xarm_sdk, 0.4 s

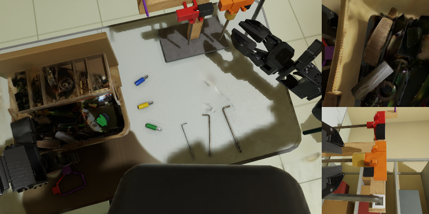R 482 -288 143, 84 54 1, 54 -84 -1, 22. L 226 327 -14, 2 0 -100, 17 -98 1, 46. Camera 156 24 780, 23 -5 -97, -23 -97 0
right.set_servo_cartesian([481.8, -288.1, 143.1, -63.6, -89.2, -83.7])
right.set_gripper_position(229)
left.set_servo_cartesian([226.3, 326.9, -14.4, 179.7, -1.3, 10.0])
left.set_gripper_position(476)

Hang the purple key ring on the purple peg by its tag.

right.set_gripper_position(236)
left.set_servo_cartesian([225.0, 326.3, -18.7, 179.7, -1.4, 10.1])
left.set_gripper_position(6)
